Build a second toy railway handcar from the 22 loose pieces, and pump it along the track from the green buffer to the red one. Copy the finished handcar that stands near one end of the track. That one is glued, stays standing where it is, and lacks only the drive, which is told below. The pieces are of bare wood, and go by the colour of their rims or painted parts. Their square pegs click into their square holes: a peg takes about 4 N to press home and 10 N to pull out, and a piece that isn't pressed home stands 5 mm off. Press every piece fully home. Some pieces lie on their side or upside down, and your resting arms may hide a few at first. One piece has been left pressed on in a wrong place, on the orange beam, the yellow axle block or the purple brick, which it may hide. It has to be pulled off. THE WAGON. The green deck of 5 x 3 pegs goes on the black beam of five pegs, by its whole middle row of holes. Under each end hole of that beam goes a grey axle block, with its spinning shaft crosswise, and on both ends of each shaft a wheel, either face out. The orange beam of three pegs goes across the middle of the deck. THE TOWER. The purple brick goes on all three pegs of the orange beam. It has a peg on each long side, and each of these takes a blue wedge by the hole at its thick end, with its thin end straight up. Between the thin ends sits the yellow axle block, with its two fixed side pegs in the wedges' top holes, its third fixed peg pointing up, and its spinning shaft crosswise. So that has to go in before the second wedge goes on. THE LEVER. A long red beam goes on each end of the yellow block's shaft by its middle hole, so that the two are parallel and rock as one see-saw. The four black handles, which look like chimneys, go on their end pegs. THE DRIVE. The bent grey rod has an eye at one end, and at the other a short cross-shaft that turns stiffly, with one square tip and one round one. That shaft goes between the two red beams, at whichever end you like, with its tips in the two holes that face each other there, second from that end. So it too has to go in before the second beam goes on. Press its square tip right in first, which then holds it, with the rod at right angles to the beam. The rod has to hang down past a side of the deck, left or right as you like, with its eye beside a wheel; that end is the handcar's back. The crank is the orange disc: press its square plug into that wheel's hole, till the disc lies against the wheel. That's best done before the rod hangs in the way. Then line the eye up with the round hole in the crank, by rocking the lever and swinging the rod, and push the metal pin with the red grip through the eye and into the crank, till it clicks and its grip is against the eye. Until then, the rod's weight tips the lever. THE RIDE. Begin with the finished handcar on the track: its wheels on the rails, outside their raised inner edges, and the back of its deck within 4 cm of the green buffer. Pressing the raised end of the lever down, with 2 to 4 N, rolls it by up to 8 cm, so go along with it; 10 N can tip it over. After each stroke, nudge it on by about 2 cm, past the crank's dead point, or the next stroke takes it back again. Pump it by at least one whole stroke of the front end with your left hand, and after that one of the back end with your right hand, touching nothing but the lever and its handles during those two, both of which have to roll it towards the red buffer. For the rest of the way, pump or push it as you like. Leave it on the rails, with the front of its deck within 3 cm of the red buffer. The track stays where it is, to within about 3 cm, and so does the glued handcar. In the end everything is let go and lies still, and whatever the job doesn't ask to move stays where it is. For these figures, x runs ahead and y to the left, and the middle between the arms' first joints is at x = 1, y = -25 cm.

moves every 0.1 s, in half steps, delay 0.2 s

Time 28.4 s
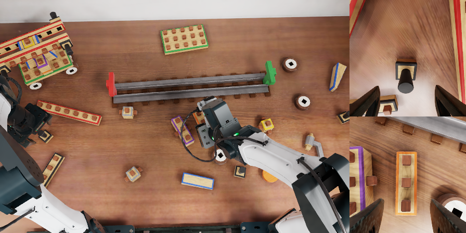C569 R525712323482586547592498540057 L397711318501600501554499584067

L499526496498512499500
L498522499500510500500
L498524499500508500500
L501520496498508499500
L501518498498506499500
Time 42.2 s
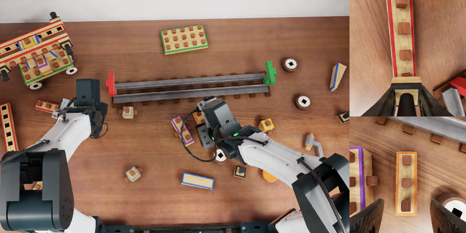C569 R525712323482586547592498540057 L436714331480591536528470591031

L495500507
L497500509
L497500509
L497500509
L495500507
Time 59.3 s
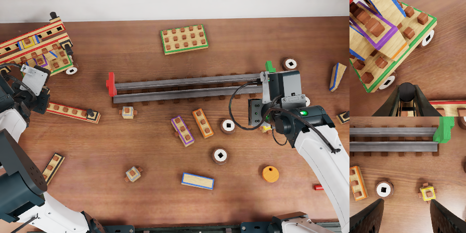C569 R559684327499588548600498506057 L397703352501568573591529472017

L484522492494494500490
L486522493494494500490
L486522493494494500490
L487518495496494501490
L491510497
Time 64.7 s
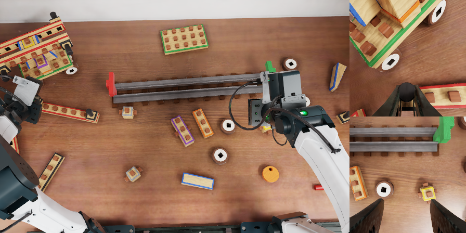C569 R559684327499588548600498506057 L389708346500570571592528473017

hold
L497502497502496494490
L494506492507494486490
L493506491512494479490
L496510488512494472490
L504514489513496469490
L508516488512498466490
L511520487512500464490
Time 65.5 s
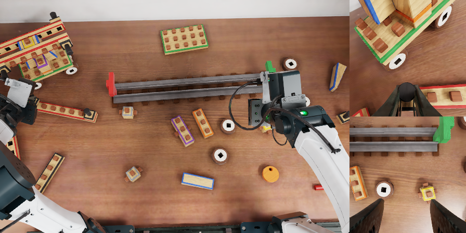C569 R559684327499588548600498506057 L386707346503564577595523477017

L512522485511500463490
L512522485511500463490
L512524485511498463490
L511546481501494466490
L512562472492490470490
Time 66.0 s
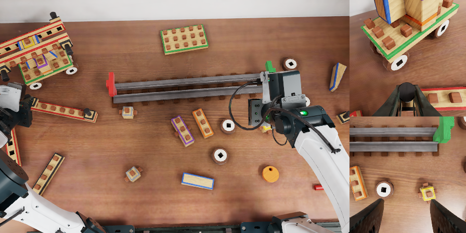C569 R559684327499588548600498506057 L384707345513554583597510479017

L513574469484488473490
L514580467481486476490
L515588463475486481490
L518596462469486485490
L517600457466486488490
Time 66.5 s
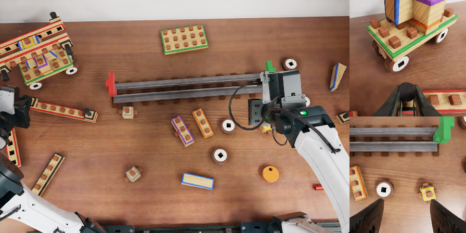C569 R559684327499588548600498506057 L383707345516549586598502480018

L517604457465484490490
L516610455463484491490
L517616451459482490490
L516620448456482491490
L516622448456482491490
L514620448458482492490
L514620448458482492490
L514620448458482492490
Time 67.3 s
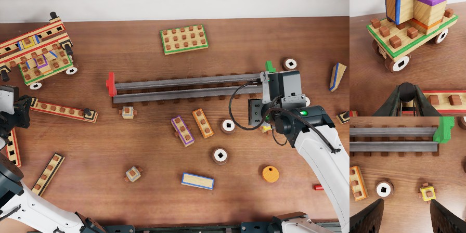C569 R559684327499588548600498506057 L383707345516549586598502480018

L514620448458482492490
L514620448458482492490
L516620448458482492490
L516620448458482492490
L514620448458482492490
L515588463470488494490
L518556479483496494490
L520542484489498494490
L522528491493502495490
L523532489494502494490
L521534488491500495490
L521534488491500495490
L523534489491500495490
L521534488491500495490
L521534488492500493490
L517532487492500493490
L517532487492500493490
L517532487492500493490
L509514493497500497490
L497494501500500500490
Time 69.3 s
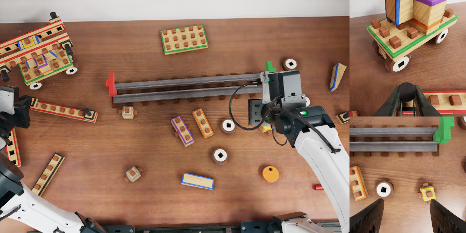C569 R559684327499588548600498506057 L383707345516548586598502480018

L497492501
L499490502
L511486506491500514490
L519480511483500526490
L517478512484498526490
L514480515485498531490
L512482513485498531490
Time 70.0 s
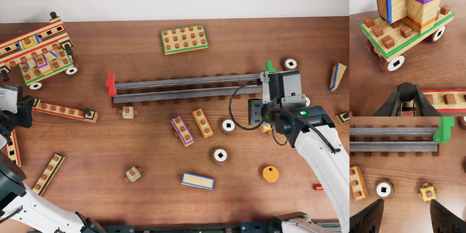C569 R559684327499588548600498506057 L387707346514555582598506479018

L515482512483498530490
L511482510488498523490
L509480510491498520490
L510480508491498520490
L514480509490498522490
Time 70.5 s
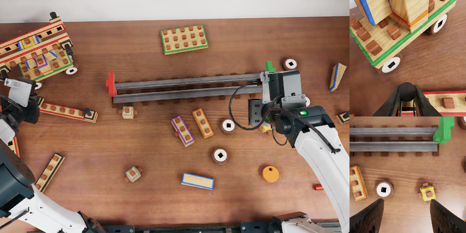C569 R559684327499588548600498506057 L389708347505565576596518478018

L518480510490500522490
L514478509492500516490
L511476506496500511490
L508472507502500507490
L506472506
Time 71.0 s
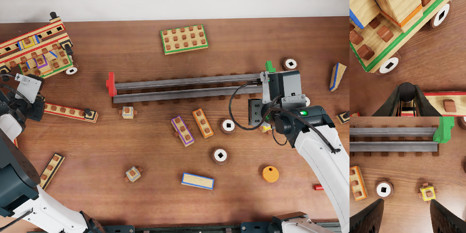C569 R559684327499588548600498506057 L391709348497571570593527477018

L507474505
L508474503
L507474505
L504476506
L500478506
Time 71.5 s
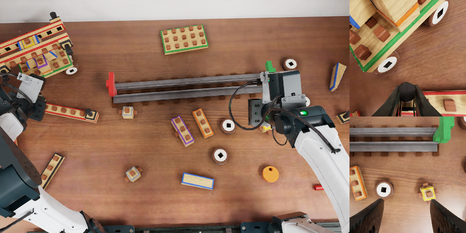C569 R559684327499588548600498506057 L392709348497572569593527476018

L496482505
L497488503
L497492503
L497494503
L497496503
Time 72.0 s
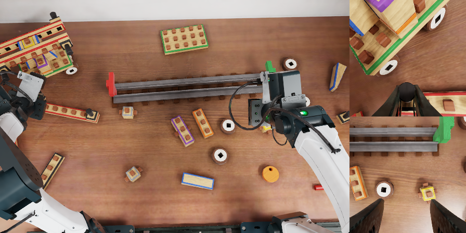C569 R559684327499588548600498506057 L392707348496571570593528476018

L497496503
L499496502
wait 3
L502502501
L504506499
L506510496
L509514493
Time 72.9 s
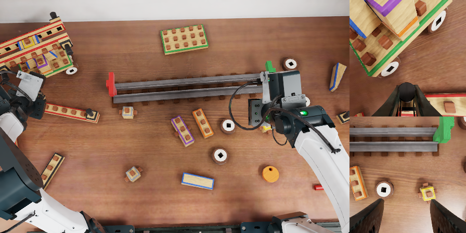C569 R559684327499588548600498506057 L392706349496570572593529477018

L505512491
L499510491
L494508492
L494508492
L493508491
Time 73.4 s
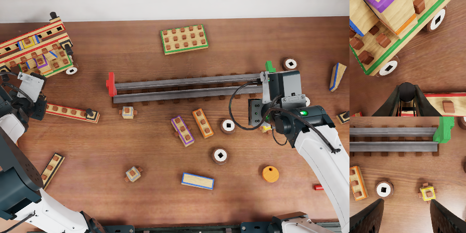C569 R559684327499588548600498506057 L392707348496570571593529477018

L489510488
L489510488
L491510488
L494510492
L496510492
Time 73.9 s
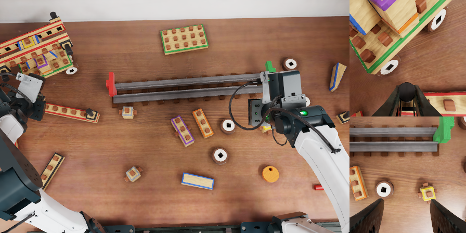C569 R559684327499588548600498506057 L392707348497569572593528477018

L496510492
L494510492
L496510492
L498510493
L501510496
L503510497
L503508497
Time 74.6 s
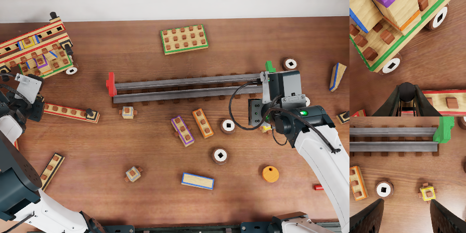C569 R559684327499588548600498506057 L391707347496570572593529476018

L501508498
L501506498
L500504500
L500504500
L500504500
L500504500
L500504500
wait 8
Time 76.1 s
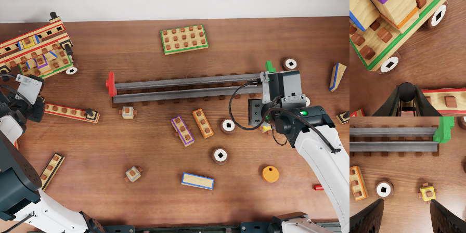C569 R559684327499588548600498506057 L391708347497570571593529476018

hold
L496500499
L494500498
L493502495
L491500495
L491500495
L493500495
L495500496
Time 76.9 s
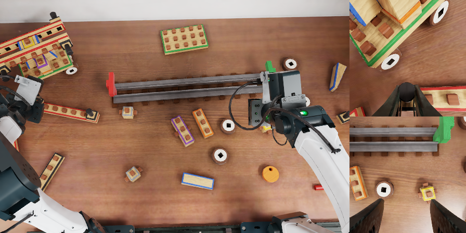C569 R559684327499588548600498506057 L390708346496570571593528477018

L495500496
L495498496
L497498497
hold
hold
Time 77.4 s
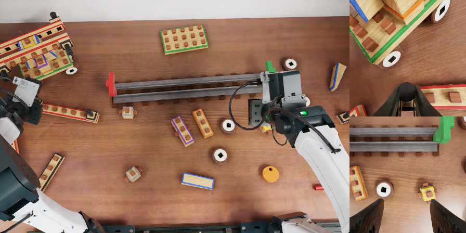C569 R559684327499588548600498506057 L389708345497570571593528477018

hold
L495500496503500492490
L494504494507498486490
L494504494512498479490
L495504496515498476490
L496506494516496474490
L499508496514498471490
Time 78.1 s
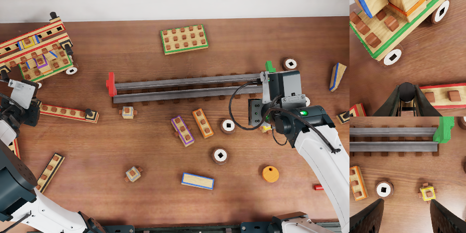C569 R559684327499588548600498506057 L387708344502567574595522478018

L502510494515498469490
L502510494515498469490
L505514493513498469490
L506514494514498467490
L505534487504494470490
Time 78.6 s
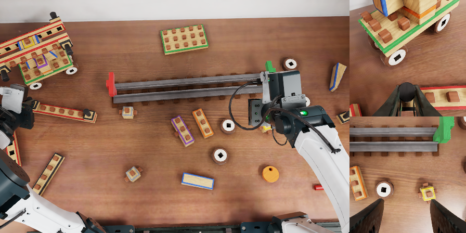C569 R559684327499588548600498506057 L385709343510557582598510481018

L507548481494490475490
L506560477486488478490
L507564475483488481490
L506570470480488485490
L509572469477488488490
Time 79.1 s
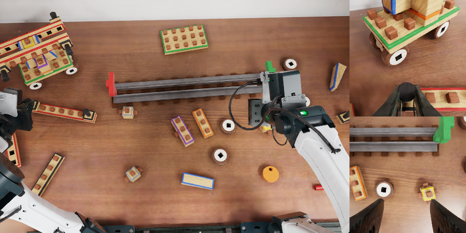C569 R559684327499588548600498506057 L384710343514551585598501482018

L509578467474486489490
L508582465472486490490
L509586463470484489490
L507592460467484491490
L508598458465482492490
L508598458465482492490
L509598456465482492490
L509598456465482492490
L509598456465482492490
L509598456465482492490
L509598456465482492490
L509598456465482492490
L509598456465482492490
L509598456465482492490
L509566474477488492490
L512534489489496494490
L515520495496500494490
L515508499500502494490
L515510499498502495490
L515512499498502495490
L515510499498502495490
L515512499498502495490
L515512499498502495490
L515512499498502495490
L513510498498500495490
L511510498498500495490
L508510494
L508510496498500495540
L508510496498500495540
L504506499499500497539
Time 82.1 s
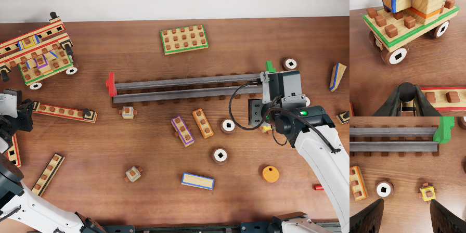C569 R559684327499588548600498506057 L385711342515551585598500482028

L492484510505500504513
L490476511506500506506
L490476511506500506500
L490478509504500506500
L490480509504500506500
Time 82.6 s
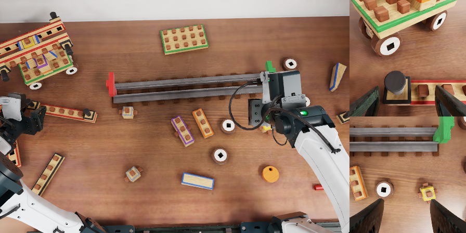C569 R559684327499588548600498506057 L387714341517553583598496483067

L485468488504500506500
L482456466504500506500
L466442446494492504500
L445436428483482505500
L422450445465464505500
